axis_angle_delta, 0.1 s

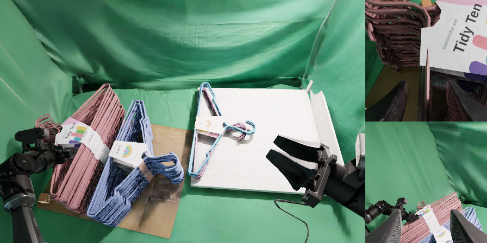R 196 -135 512, 56 83 8, 76 -47 -45, 46. L 317 470 247, 62 15 -77, 23 -97 -1, 40. Camera 2 3 910, 54 8 -84, 3 -100 -8

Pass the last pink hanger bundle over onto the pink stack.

right position: 0.0 0.0 0.0; gripper: 4.6
left position: -0.6 -0.2 0.6; rotation: -0.31 0.91 -0.29 1.7; gripper: 4.0
